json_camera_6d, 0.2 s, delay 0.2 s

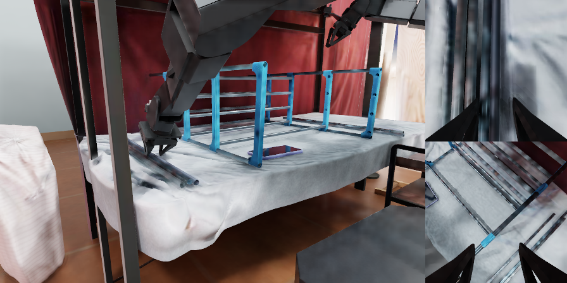R 488 -406 1051, -56 79 26, 14 -22 97, 53. L -169 31 729, -35 73 59, 82 -7 57, 39. Camera 210, -1 -97 -22
{"right": {"position": [0.488, -0.406, 1.051], "rotation": [-0.818, -0.576, -0.011, 0.142, -0.220, 0.965], "gripper": 0.053}, "left": {"position": [-0.169, 0.031, 0.729], "rotation": [-0.451, -0.683, 0.575, 0.821, -0.066, 0.567], "gripper": 0.039}}

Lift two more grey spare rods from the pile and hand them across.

{"right": {"position": [0.488, -0.406, 1.051], "rotation": [-0.818, -0.576, -0.011, 0.142, -0.220, 0.965], "gripper": 0.054}, "left": {"position": [-0.164, 0.040, 0.731], "rotation": [-0.464, -0.672, 0.576, 0.825, -0.093, 0.557], "gripper": 0.012}}
